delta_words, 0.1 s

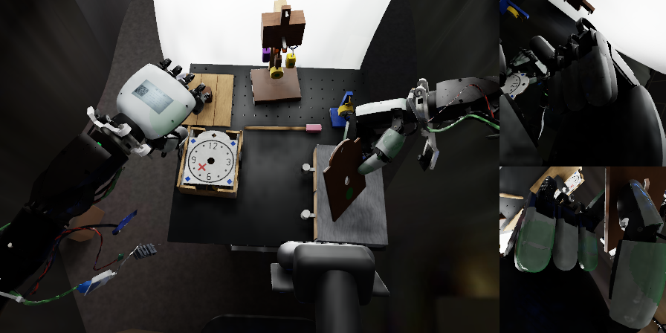R 207 604 233, -70 4 -71, 57 -56 -60, 4, tips 40 86 65, 43 60 72, 23 76 1, 39 72 -12, 53 71 -25. L -105 524 290, 58 81 7, 52 -43 73, 29, tips 33 -100 76, 36 -48 83, 15 -76 10, 30 -76 -4, 44 -76 -15. Camera 784, 0 93 36, 100 0 0

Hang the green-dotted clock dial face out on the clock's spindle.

R left 53 up 24 away 10 tipaway 14 ccw 10 tipleft 11 close 4l500500501 L right 48 up 10 near 31 tipaway 3 cw 17 tipleft 4 open 4t500500500i500499500
